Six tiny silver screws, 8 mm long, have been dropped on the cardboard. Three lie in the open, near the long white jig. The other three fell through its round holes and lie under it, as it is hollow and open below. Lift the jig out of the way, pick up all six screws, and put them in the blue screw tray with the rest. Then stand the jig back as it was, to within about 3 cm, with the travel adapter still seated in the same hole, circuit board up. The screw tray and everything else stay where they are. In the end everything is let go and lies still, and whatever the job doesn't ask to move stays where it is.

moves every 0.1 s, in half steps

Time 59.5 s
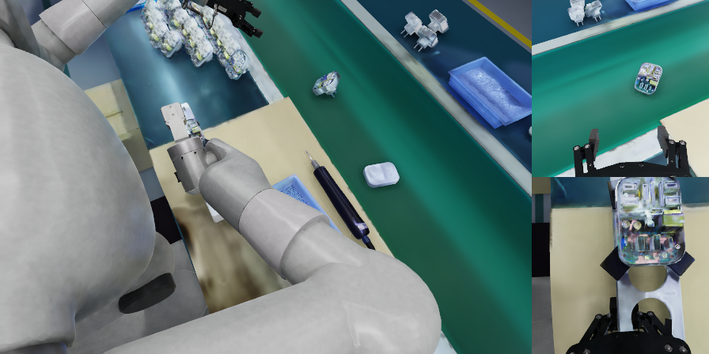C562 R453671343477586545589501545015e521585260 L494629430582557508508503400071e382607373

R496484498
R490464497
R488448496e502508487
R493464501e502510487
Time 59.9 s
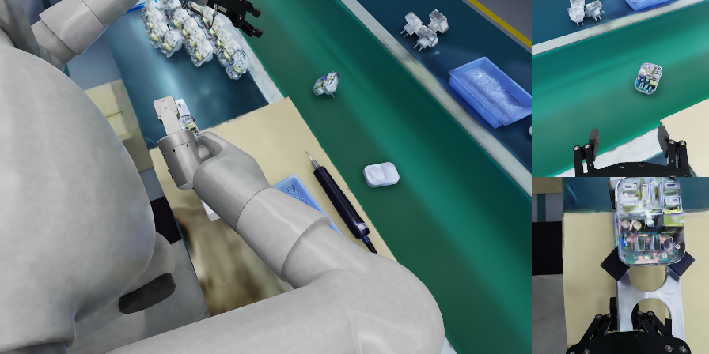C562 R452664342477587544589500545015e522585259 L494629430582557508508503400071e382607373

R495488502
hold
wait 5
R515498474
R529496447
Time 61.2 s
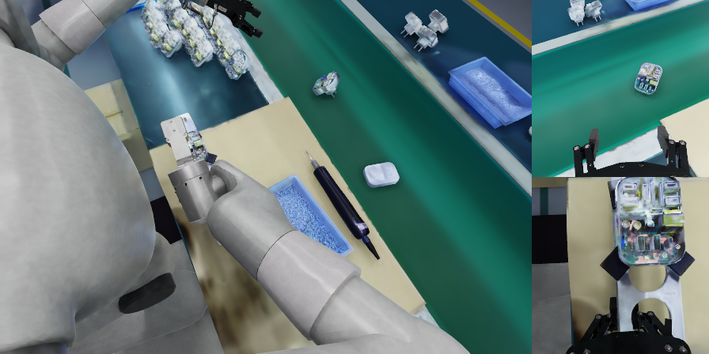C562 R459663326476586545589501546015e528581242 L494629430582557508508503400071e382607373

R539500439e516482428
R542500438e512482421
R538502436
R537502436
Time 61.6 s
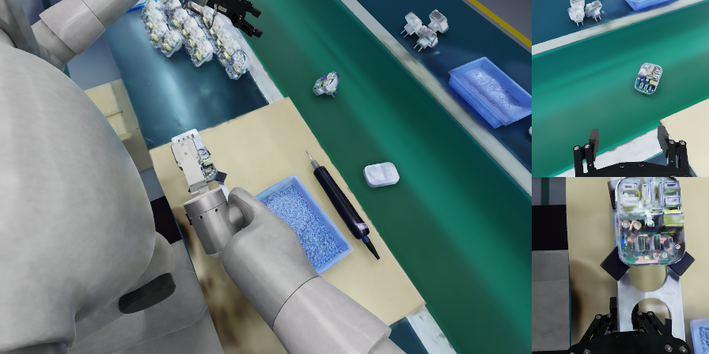C562 R466663314476586544588501547015e531576228 L494629430582557508508503400071e382607373

R540500437
R540502437
R539500439
R540500437
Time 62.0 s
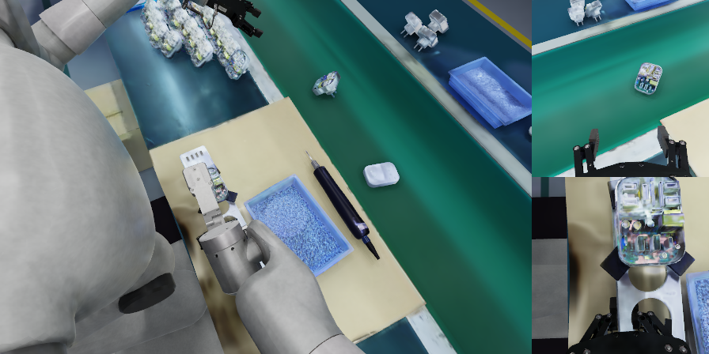C562 R473663301476586544588501547015e530569214 L494629430582557508508503400071e382607373

R539500439
R540500437e472474412
R541500436e463478408
R538502436
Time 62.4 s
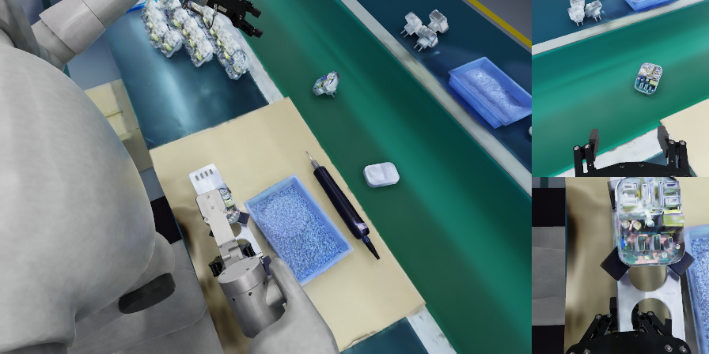C562 R480663288476587544588500547015e525564197 L494629430582557508508503400071e382607373

R537500438
R539498439
R541500440e433492415
R543512445e436504428
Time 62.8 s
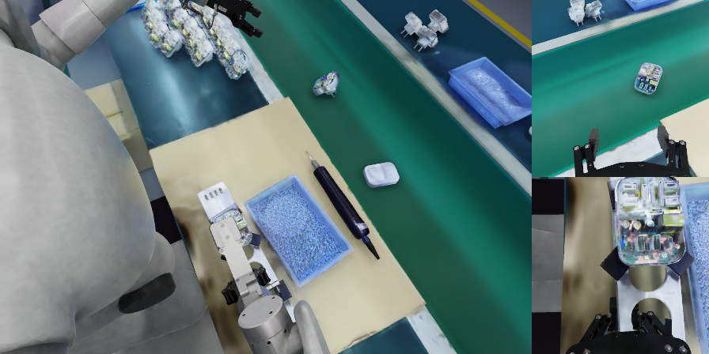C562 R488664277476587544588500548015e515560183 L494629430582557508508503400071e382607373

R539530444
R533534447
R518528469
R505524489
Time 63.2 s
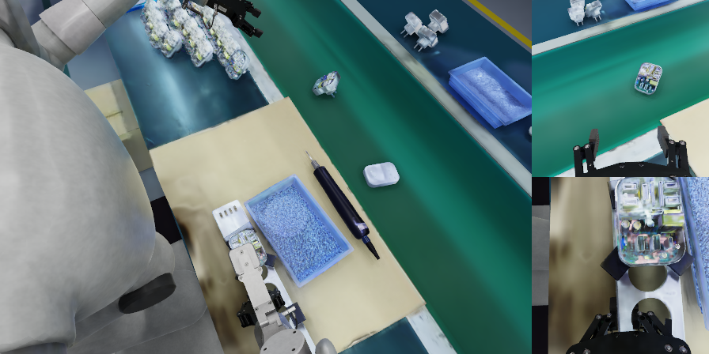C562 R494669269477587544589500546015e509560177 L494629430582557508508503400071e382607373

R496516498e500514500
R494512499e496514498
R493508496499500502517
R496504496499500502517
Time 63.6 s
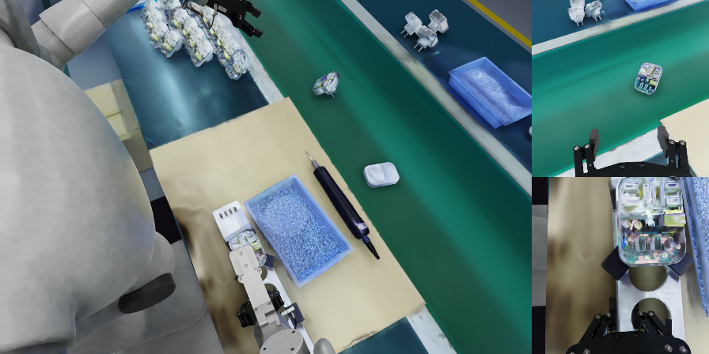C562 R493671269477587544589500546022e509562177 L494629430582557508508503400071e382607373

R499502497500500500513
hold
hold
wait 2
R504482488
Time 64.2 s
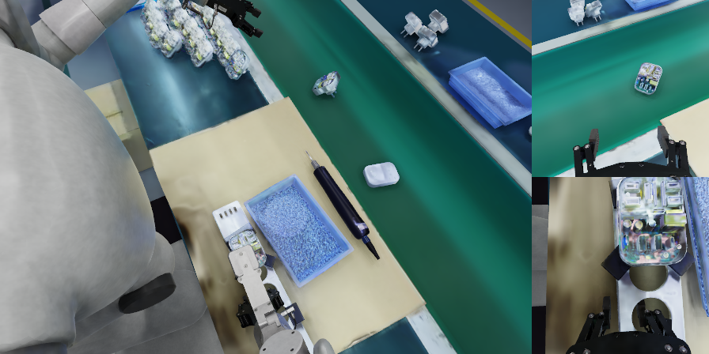C562 R493670268476587544588500547030e508562176 L494629430582557508508503400071e382607373

R510462480
R529436472
R545418464
R567416464
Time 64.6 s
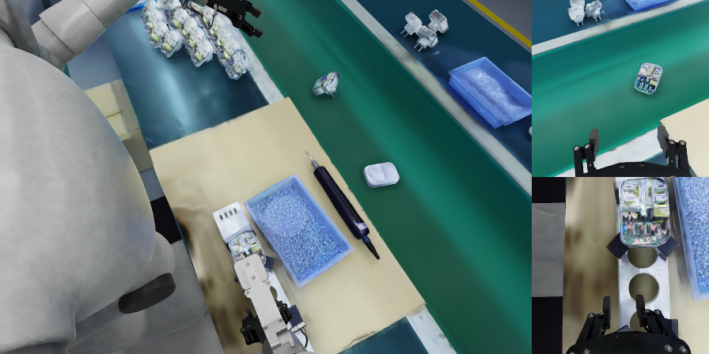C562 R497658261474586543588502548030e496557168 L494629430582557508508503400071e382607373

R579420468
R555454483
R525484499
R504496502
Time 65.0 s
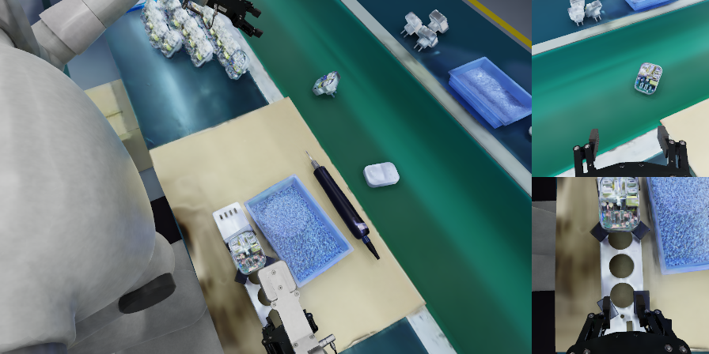C562 R505650258477587544589500546030e489556164 L494629430582557508508503400071e382607373

hold
hold
hold
hold
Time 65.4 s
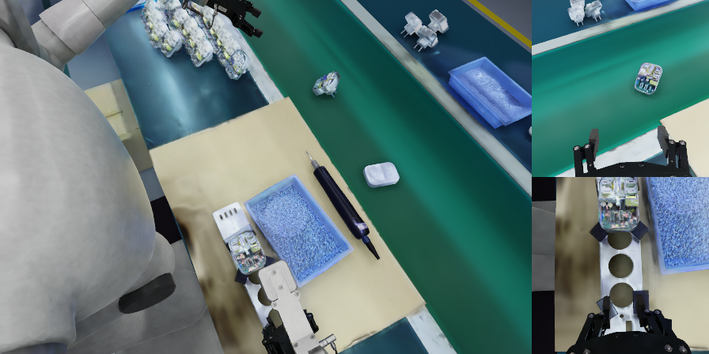C562 R505650258477587544589500546030e489556164 L494629430582557508508503400071e382607373

hold
hold
hold
hold
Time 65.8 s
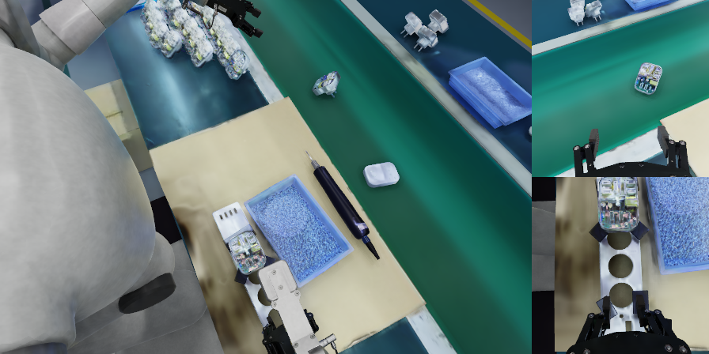C562 R505650258477587544589500546030e489556164 L494629430582557508508503400071e382607373

hold
hold
hold
hold
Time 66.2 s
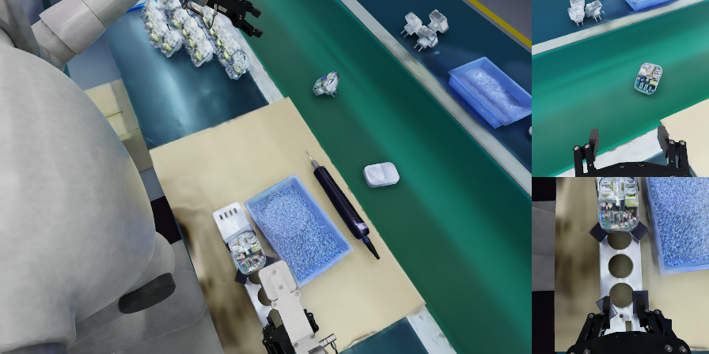C562 R505650258477587544589500546030e489556164 L494629430582557508508503400071e382607373

done
